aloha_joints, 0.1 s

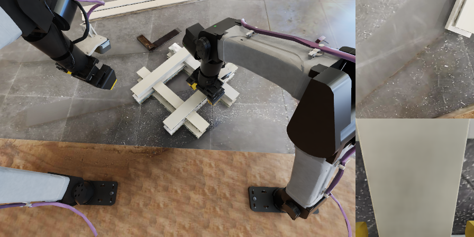R joints 35 125 102 -68 -1 79, 340 -68 67, -2 0 -100, -70 -72 1, 67. L joints -7 95 86 -73 2 16, 324 264 177, 12 -6 -99, -40 -92 1, 89. Camera 61 7 573, 34 3 -94, 3 -100 -2
[-0.123, 1.665, 1.504, -1.280, 0.043, 0.283, 0.95, 0.612, 2.182, 1.781, -1.182, -0.012, 1.382, 0.72]

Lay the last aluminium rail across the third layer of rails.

[-0.123, 1.665, 1.504, -1.280, 0.043, 0.283, 0.96, 0.612, 2.194, 1.807, -1.203, -0.009, 1.382, 0.73]
